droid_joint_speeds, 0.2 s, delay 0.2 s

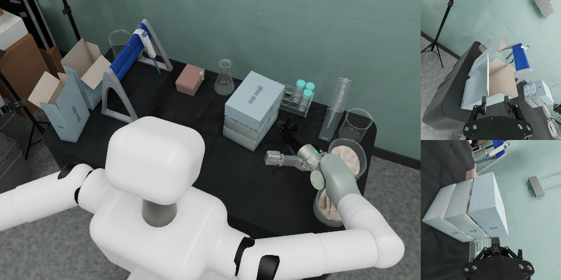R joints 75 55 -112 -82 -3 -24 -22, 553 -130 181, 62 77 -15, 29 -4 96, 0. L joints 69 47 -75 -71 -77 51 -60, 214 666 254, 90 -18 -39, 15 -72 68, 38. Camera -250 -233 1255, 50 23 -83, 42 -91 0

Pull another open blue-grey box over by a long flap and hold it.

[0.00, 0.00, 0.00, 0.00, 0.00, 0.00, 0.00, 1.00, -0.12, 0.08, 0.12, 0.05, -0.06, 0.01, 0.11, 0.56]
